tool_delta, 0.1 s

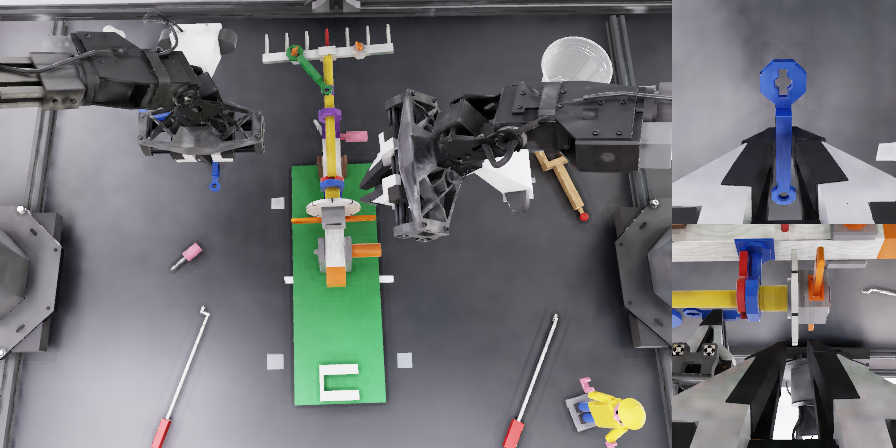R 27 629 227, -58 82 -1, 4 1 -100, 12. L -172 744 311, -1 100 -1, 100 1 1, 8. Camera 800, -1 96 29, 100 1 0

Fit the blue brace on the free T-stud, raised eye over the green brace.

R500500500500500500501 L501501498500500500492
